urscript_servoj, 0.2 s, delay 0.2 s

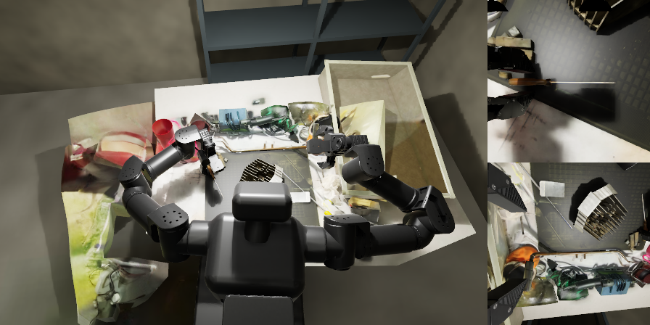R joints -36 -78 21 -147 1 57 80, 416 -249 281, 39 18 -90, 91 8 41, 108. L joints -62 49 -73 -91 -24 -20 -84, 431 215 23, 0 0 -100, -48 88 0, 34. Camera -190 30 1275, 47 2 -88, 4 -100 0
servoj([-0.6298, -1.3547, 0.3724, -2.5683, 0.0133, 0.9866, 1.3938]) # right
rq_move(0) # right
servoj([-1.0748, 0.8538, -1.2784, -1.5809, -0.4122, -0.3424, -1.4676]) # left
rq_move(174) # left

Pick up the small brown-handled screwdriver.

servoj([-1.1026, 0.8518, -1.3323, -1.5730, -0.4051, -0.3332, -1.4367]) # left
rq_move(175) # left
